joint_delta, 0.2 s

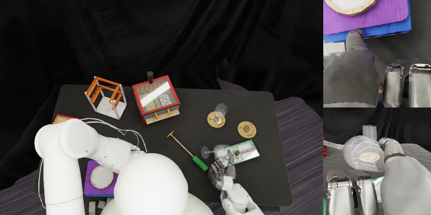R joints -26 -50 78 114 50 -8 5, 388 -266 115, 94 2 34, -24 -67 70, 53, tips -54 -67 202, -53 -132 200, -28 -76 99, -8 -78 93, 10 -84 81. L joints 115 -11 -61 112 -93 20 -15, 310 158 53, 0 65 -76, 53 -64 -55, 95, tips -58 47 200, -61 161 198, -19 77 101, 2 79 94, 20 86 84. Camera 63 -15 1165, 46 2 -89, 4 -100 -1

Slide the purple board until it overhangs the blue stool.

R557448489461404462550456i500500500 L506487486508487491503500
